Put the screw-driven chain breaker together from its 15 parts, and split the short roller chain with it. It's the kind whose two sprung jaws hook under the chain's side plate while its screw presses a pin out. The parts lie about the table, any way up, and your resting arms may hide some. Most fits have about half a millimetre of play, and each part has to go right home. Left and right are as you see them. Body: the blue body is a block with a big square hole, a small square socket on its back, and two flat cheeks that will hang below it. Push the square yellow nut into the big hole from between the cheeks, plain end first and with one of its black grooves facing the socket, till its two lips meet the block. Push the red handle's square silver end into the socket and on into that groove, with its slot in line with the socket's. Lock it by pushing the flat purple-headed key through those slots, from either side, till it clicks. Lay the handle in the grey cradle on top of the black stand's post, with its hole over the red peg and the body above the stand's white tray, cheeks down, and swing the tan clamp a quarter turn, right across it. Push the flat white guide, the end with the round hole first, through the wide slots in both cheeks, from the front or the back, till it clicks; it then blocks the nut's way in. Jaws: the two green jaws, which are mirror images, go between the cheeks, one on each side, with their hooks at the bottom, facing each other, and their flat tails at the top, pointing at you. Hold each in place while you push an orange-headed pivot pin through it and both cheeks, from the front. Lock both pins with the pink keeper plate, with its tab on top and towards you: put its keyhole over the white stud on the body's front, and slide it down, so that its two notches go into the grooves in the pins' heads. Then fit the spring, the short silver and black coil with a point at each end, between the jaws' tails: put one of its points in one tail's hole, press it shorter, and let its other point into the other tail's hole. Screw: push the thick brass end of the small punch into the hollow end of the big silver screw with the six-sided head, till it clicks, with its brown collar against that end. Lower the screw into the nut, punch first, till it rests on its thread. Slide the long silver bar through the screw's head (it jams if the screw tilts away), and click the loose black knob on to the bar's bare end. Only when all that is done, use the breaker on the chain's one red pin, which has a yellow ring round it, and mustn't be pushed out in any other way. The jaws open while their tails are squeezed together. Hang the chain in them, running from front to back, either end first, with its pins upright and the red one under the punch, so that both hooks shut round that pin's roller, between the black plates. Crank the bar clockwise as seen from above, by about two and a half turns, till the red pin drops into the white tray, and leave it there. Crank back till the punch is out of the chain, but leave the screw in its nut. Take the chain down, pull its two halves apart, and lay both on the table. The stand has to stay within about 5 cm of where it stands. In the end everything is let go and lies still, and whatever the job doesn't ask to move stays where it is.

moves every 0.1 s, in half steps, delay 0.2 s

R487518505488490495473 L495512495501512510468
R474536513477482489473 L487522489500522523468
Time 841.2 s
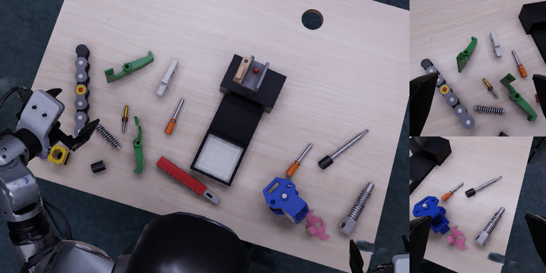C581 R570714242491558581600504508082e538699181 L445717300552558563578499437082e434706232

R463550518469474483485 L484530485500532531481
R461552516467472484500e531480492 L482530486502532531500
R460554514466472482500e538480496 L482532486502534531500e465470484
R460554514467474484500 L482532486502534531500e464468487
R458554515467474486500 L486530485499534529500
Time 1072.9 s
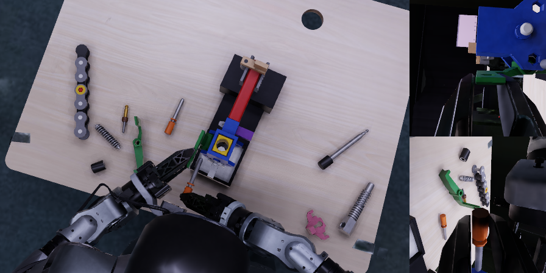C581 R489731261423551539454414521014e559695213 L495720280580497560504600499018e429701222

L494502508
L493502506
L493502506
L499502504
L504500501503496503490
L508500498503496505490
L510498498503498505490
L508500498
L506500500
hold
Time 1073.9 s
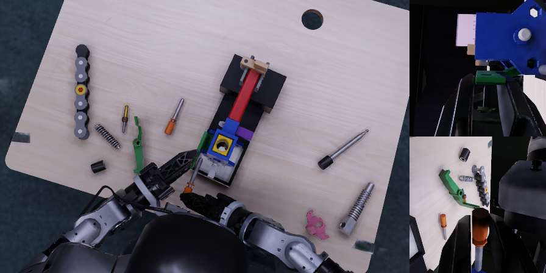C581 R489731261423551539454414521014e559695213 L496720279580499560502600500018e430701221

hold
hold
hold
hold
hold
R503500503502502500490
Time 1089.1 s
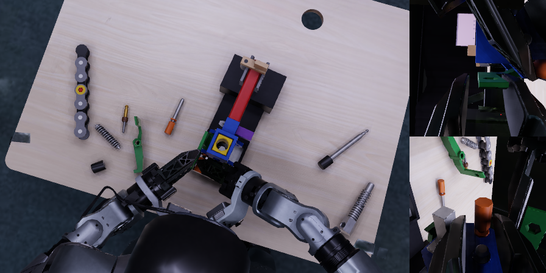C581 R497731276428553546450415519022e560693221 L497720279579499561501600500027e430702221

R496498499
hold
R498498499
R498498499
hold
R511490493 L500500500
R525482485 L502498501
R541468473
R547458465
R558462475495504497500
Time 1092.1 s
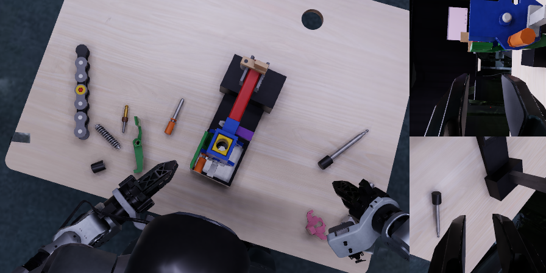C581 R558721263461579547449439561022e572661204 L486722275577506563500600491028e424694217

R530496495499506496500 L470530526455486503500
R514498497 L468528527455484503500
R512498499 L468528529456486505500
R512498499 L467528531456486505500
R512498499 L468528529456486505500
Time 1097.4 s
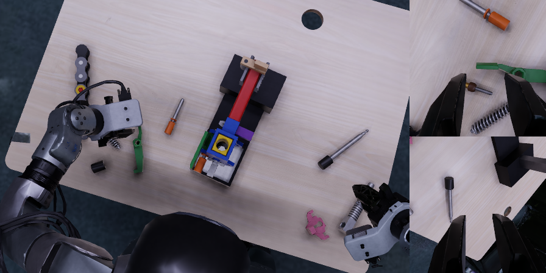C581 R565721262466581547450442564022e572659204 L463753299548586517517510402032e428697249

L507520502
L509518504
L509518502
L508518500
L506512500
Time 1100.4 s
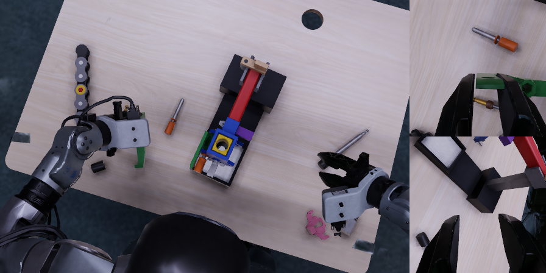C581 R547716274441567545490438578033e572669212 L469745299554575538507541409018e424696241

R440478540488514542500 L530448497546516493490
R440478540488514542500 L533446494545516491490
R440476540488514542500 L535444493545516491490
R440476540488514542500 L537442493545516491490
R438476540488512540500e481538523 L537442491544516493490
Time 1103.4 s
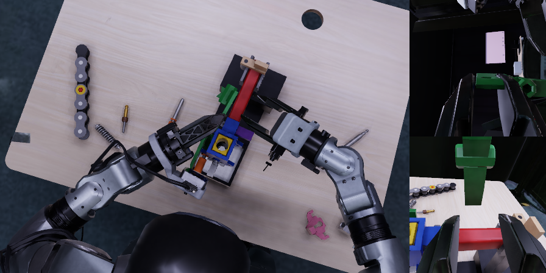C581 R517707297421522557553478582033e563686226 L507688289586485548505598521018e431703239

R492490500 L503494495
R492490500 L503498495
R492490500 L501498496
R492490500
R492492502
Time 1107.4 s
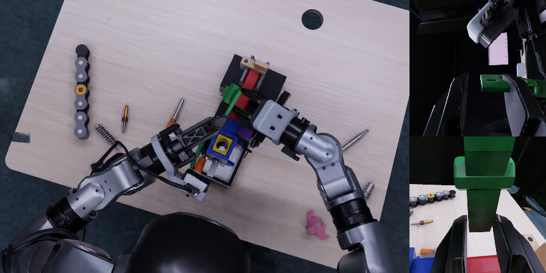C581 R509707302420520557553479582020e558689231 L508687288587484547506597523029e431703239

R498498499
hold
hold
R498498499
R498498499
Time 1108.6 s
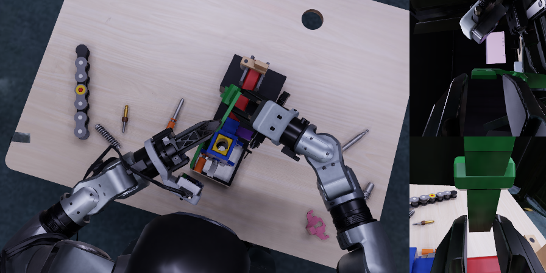C581 R509707302419520556552479583020e558689231 L504690286587486548504597522029e428701236

L422492511489490490500
L420492526484486487500
L444496522488490493500
L444500522485488491500
L434506525479484489500
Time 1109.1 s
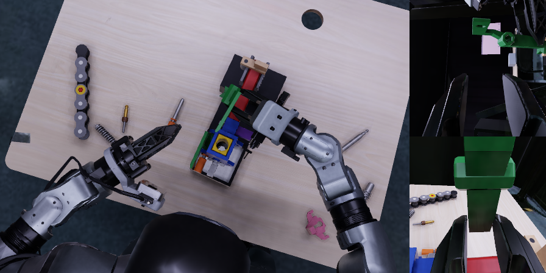C581 R509707302419520556552479583020e558689231 L488691286583487554506599515029e419690227

L434512525477484489500
L433512527476482487500
L429516530472478488500
L444514522477482491500
L446514524477482489500
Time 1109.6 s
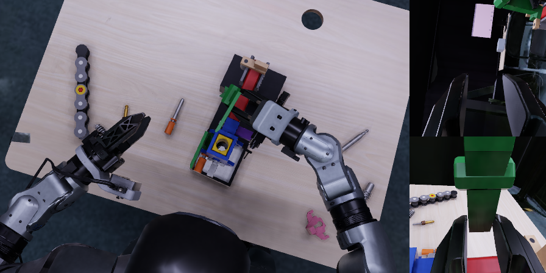C581 R509707302419520556552479583020e558689231 L475694290576491564512599500029e416685224

L442522525472480488500
L433532527464476488500
L435532527464474487500
L440534523464474487500
L444536522464474487500
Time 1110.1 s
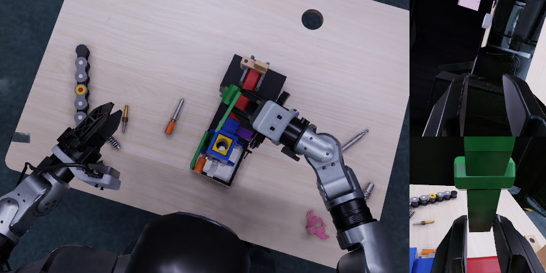C581 R509707302419519556552479583020e558689231 L463700295565501576521596481029e415682222

L450540521462472489500
L453542520462472487500
L463544516462474487500
L470548512462474487500
L478550510462474487500e506514499
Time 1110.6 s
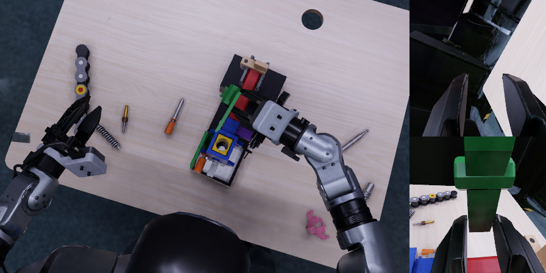C581 R509707302419519556552479583020e558689231 L453708299550517585536585461029e415680221

L484550508462474487500e506518500
L491552504462474487500
L496556501460474488500
L501560498460474488500
L507562494460474488500
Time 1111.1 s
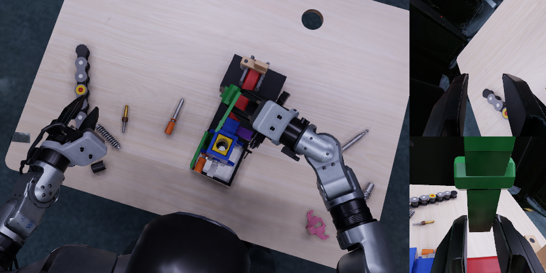C581 R509707302419519556552479583020e558689231 L449719301537536586552568449029e416684222

L514564490460474488500
L518566489460474488500
L525568485460476488500
L529570482458476488500
L535574477458476488500
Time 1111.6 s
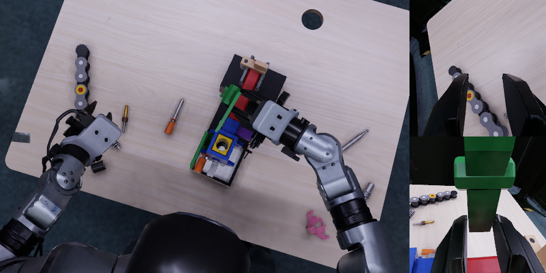C581 R509707302419519556552479583020e558689231 L453731301526556579569547445029e420691227

L542574477458476490500
L543576475459476492500
L547572474461478491500
L531554478470484495500
L531548478474488496500
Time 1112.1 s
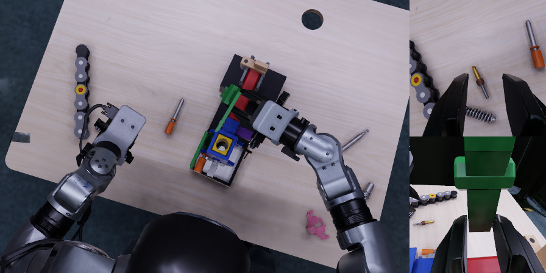C581 R509707302419519556552479583020e558689231 L463745298520573565583523449029e429702234

L532540481481490497500
L539536484483490496500
L530530486485492498500e542518502
L524522490489496499500
L513516495494496500500
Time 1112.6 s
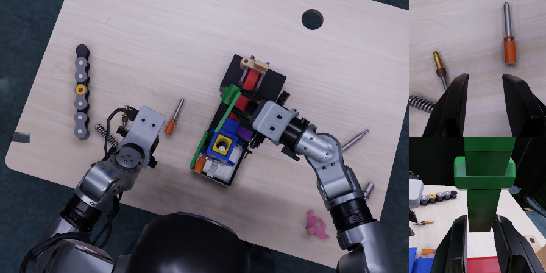C581 R509707302419519556552479583020e558689231 L472754295517583554588511455029e439708236

L510512499496496501500
L516510496496496499500
L514508499496498499500
L514508497496498499500
L514510499
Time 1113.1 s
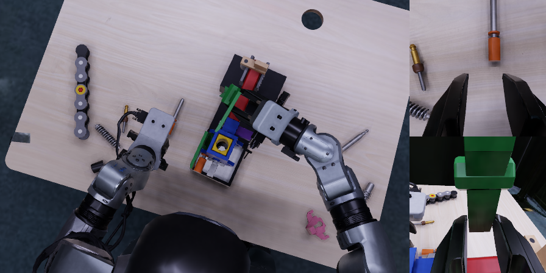C581 R509707302419519556552479583020e558689231 L476758293517585549590507457029e445710236

L516508496496498499500
L511504501
L507500502
hold
L502498501
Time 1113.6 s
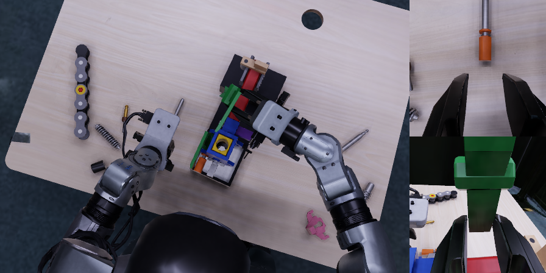C581 R509707302419519556552479583020e558689231 L478760292516587547591506459029e447711237

L502498501
hold
L502498501
L502498501
L502498501
L502498501
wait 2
L504514509
L506526515
L503526514
L502524510
L504522509
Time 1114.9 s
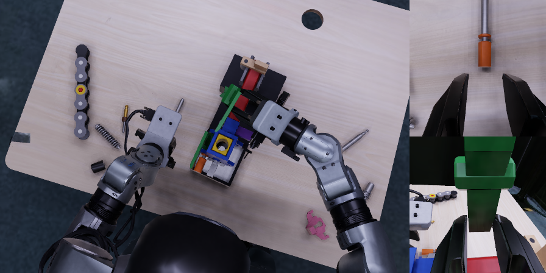C581 R509707302419519556552479583020e558689231 L479762294516587547591505459029e448711239

L504522509
L504520507
L503514505
L503512505
L504514507502502500500
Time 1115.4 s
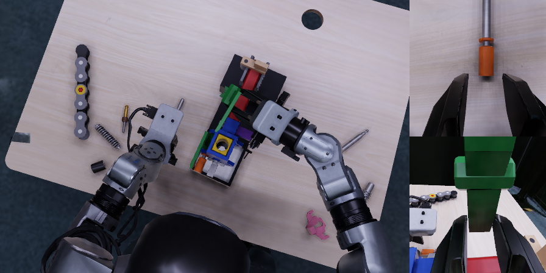C581 R509707302419519556552479583020e558689231 L479766296516587547591506459029e449711241

L504516509
L503512505
L500506502
hold
L502500501500502500471
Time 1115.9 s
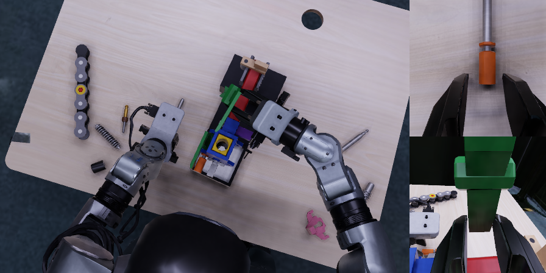C581 R509707302419519556552479583020e558689231 L479769297516587547591506458029e450711242

L502500500500502500471
L502500500500500500484
L500502500500500500487
L500502500500500500487
L500502500500500500487
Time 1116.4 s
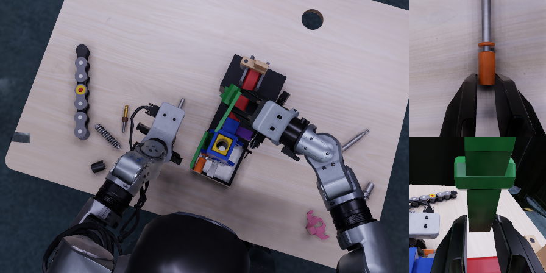C581 R509707302419519556552479583020e558689231 L480769297517586547591505458013e450711242

hold
hold
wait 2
R528504487498498500490 L500480500
R553508474 L500460500
R548506478 L500460502
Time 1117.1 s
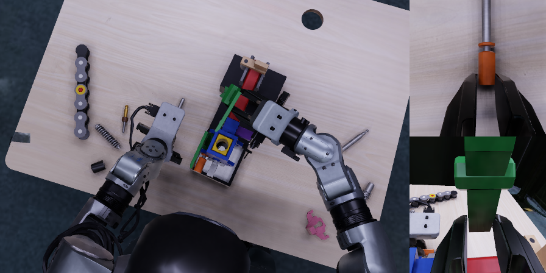C581 R509707301419520555552479583020e559689231 L480769297517586547591505458013e450711242

R551506475498500500490 L481470507
R558510467496498501490 L461478510
R577516460494500500490 L450476515
R551508473 L469484510
R548516471494498501490 L462490512
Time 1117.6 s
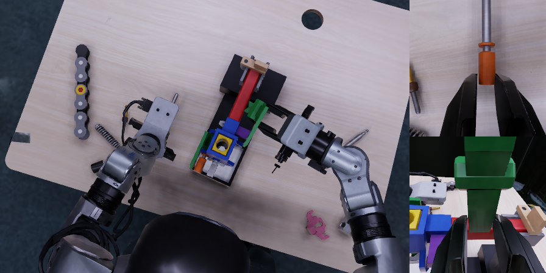C581 R520710295418522553550481584020e562688226 L476762299516587548590507458013e447710243

R553526464492498502490 L444496516
R567536456490498501490 L427496523
R548524469 L453498518
R535534468494500500490 L447498520
R525550461490498501490 L437498520
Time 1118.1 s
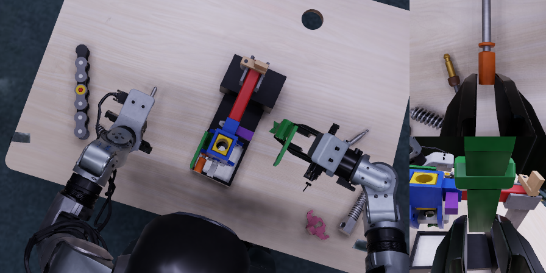C581 R531714287417523550548485587020e563688222 L464761302516587547590507457013e440707244

R526562456486498501490 L420496526
R501566465487498499490 L426496525
R480570470487498499490 L428496524504498499490
R464578470485494498490 L430496524
R476558477487496497490 L447496520
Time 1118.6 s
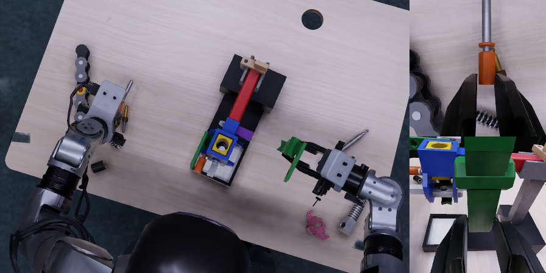C581 R534724281415525547546491588020e561692221 L451761306517587546590505457013e434703246

R475552482488498495490 L461496516
R466542488493498496490 L471492516
R460544489491498498490 L467492517
R468540487491498498490 L470492514
R474534488493498498490 L474492513
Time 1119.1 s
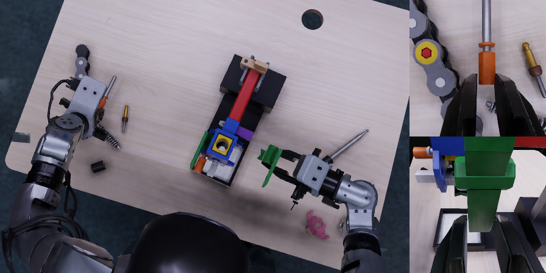C581 R526734279414527543544496590020e556696223 L443762308518587546590504457013e431701247

R481528490495498497490 L482492509
R483524492495498497490 L486492510
R483522492495498497490 L488490509
R485520491495498497490 L488492509
R487516491495496497490 L490490509
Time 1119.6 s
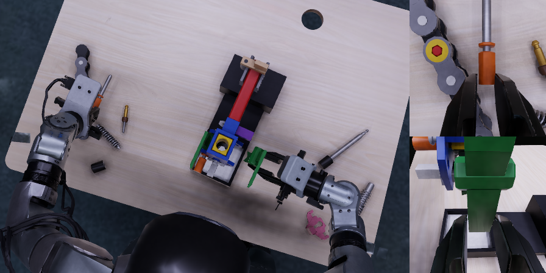C581 R520739279414529542544498590020e552698225 L441762309518587546590504457013e431700248

R487516491495496497490 L490490509
R488516493 L490490509
R487518491 L490492509
R492514492 L490492509
R496512491 L491494506
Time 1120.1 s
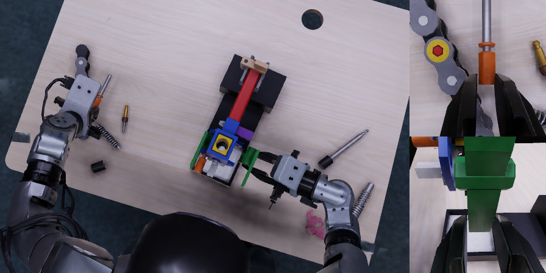C581 R518740279414529541543498590020e551699225 L441762309518587547590504457013e431700248

R498510490 L493494506
R498510490 L491494506
R498508490 L491494506
R498508490 L493494506
R498508490 L493494504
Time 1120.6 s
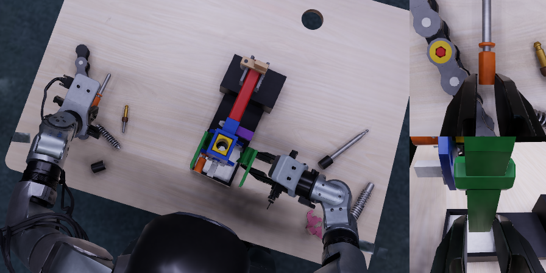C581 R517741279414530542543498590020e550699226 L441761309518586547590505457013e431700248

R498510490 L493494504
R499510490 L493494504
R499510490 L493496504
R498508490 L493496504
R498508490 L491496504
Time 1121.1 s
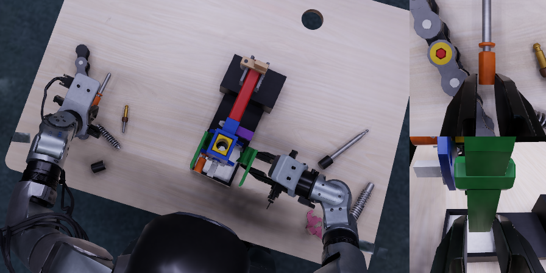C581 R517741279414530542543498590020e550699226 L441761309518586547590505457013e430700248

R498508490 L492496502
R499510490 L493496504
R499510490 L493496504
R499510490 L493496504
R498508490 L493496504
R498508490 L493496504
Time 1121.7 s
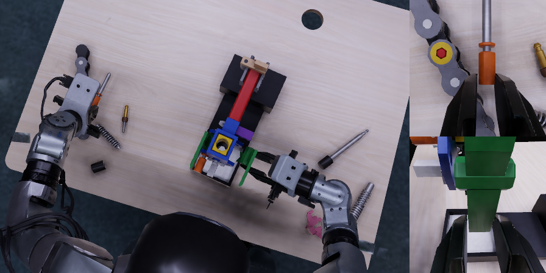C581 R517741279414530542543498590020e550699226 L441761309518586547590505457013e430700248

R499508490 L493496504
R499508490 L493496504
R499508490 L493496504
R498508490 L493496504
R498508490 L493496504
R498508490 L496498501
R499510490
R499510490
R499510490
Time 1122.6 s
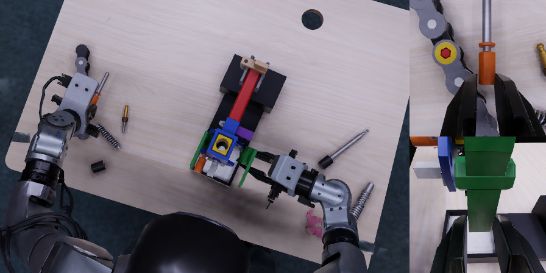C581 R517741279414530542543498590020e550699226 L440761310517586548591505458013e430700248

R499508490
R499510490
R498510490
R499510490
R498508490
R498508490
R498508490
R498508490
R498508490
R498508490
R498508490
R498508490
R498508490
R499508490
R499510490
R499510490
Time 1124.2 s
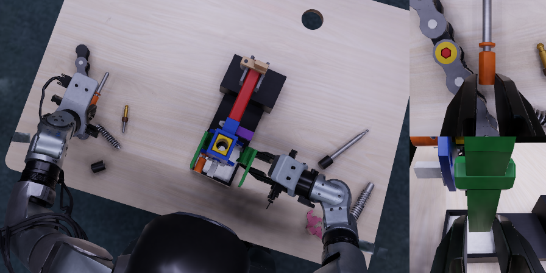C581 R517741279414530542543498590020e550699226 L440761310517586548591505458013e430700248

R499510490
R498508490
R498508490
R498508490
R498510490
R498508490
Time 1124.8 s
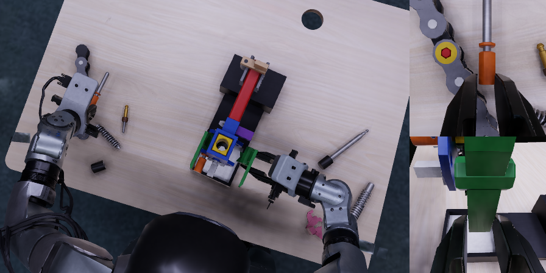C581 R517741279414530542543498590020e550699226 L440761310517586548591505458013e430700248

R498508490
R498508490
R498510490
R498510490
R498510490
